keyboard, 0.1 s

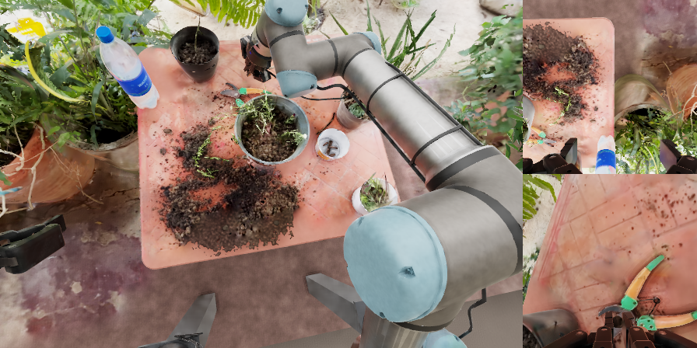R 15 645 496, -21 95 25, 51 32 -80, 13. L -290 360 15, -8 89 44, -99 -2 -14, 87. Camera 773, 8 96 25, 100 -8 0

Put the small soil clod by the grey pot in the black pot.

R> a12 r6 s2 i1 x13
